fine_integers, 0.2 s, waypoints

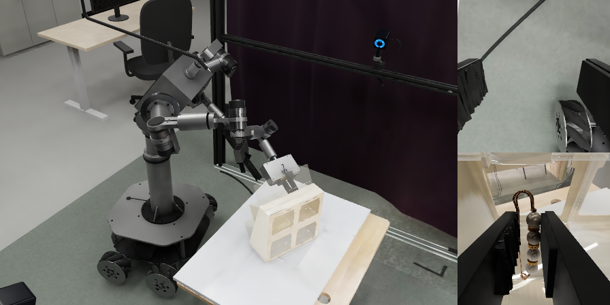R 808 -335 204, 67 -58 -47, -66 -76 0, 16. L 392 444 -294, 21 -1 -98, -2 -100 0, 72. Base. Camera 953 -1693 1326, -25 79 -56, 95 30 0
80839,-33450,20399,22662,-8453,13664,1626,39191,44376,-29423,31189,-315,3370,7196,0,0,0

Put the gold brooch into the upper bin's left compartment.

81073,-33806,19977,22875,-8498,13340,1135,39196,44374,-29423,31205,-295,3376,7196,-2,-1,-5
